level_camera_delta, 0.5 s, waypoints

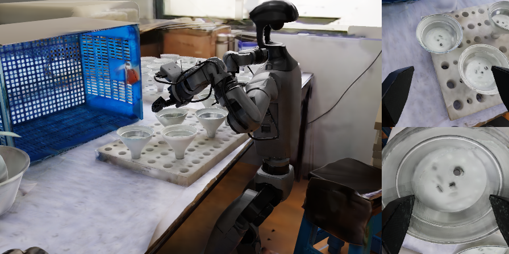R 145 466 1466, 1 100 -1, -100 1 -6, 74. L -70 348 1071, -50 60 62, 75 -5 66, 82. Camera 590, 0 36 93, 100 0 0

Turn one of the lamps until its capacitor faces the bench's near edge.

R500515502501476500507
